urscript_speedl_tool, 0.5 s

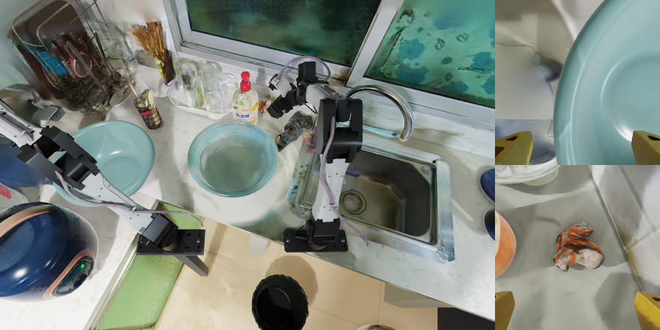R 122 763 708, -51 72 46, 60 -8 79, 81. L -588 691 470, 17 92 35, 95 -6 -30, 67. Camera 849, 1 87 49, 100 -1 0

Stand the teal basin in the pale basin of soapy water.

speedl(in_tool([-0.005, 0.001, 0.022, 0.01, 0.00, -0.02]), a=5) # right
rq_move(42) # right
speedl(in_tool([0.001, 0.002, -0.001, 0.00, 0.00, 0.00]), a=5) # left
rq_move(77) # left
